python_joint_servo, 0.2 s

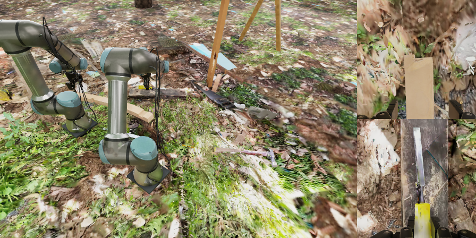R joints 123 -52 84 -129 -90 -92, 537 204 106, 10 8 -99, -81 -57 -13, 25. L joints 128 -90 139 -139 -94 110, 211 617 94, 6 -4 -100, 95 31 4, 71. Camera -418 -825 1040, 59 45 -67, 61 -79 0
right.servo_j([2.146, -0.911, 1.468, -2.258, -1.563, -1.605])
right.gripper.move(0.025)
left.servo_j([2.233, -1.576, 2.428, -2.434, -1.638, 1.921])
left.gripper.move(0.071)

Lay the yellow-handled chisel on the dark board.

right.servo_j([2.148, -0.893, 1.469, -2.276, -1.564, -1.604])
right.gripper.move(0.005)
